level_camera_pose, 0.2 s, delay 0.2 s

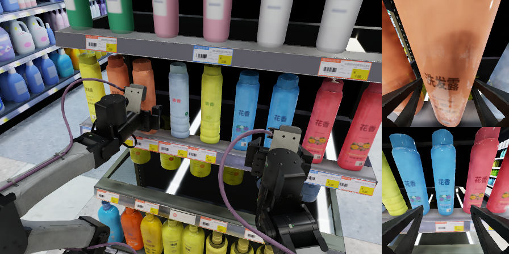R 210 390 519, 31 -2 95, 95 2 -31, 85. L -137 403 734, 31 6 95, 95 1 -31, 85. Camera 765, 0 55 84, 100 0 0
R552598380531498595595502469085 L466601434531506595595501469085

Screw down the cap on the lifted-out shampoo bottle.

R552598380531498595595502469086 L466598434532503595595501468085
